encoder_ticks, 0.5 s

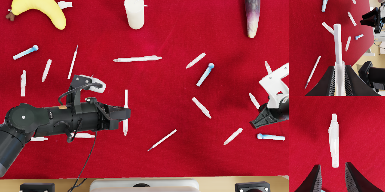R joints -12 98 -44 -2 41 -39, 255 -351 65, -1 2 -100, 52 -85 -2, 26. L joints -20 90 -46 -71 49 38, 251 43 206, 8 -81 -58, -20 -58 79, 10. Camera 257 -10 853, 5 0 -100, -2 -100 -1
1913,3163,1547,2020,2510,1606,26,1819,3073,1522,1239,2602,2480,10

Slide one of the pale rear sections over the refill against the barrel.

1901,3194,1566,2008,2459,1606,26,1819,3073,1522,1239,2602,2480,0
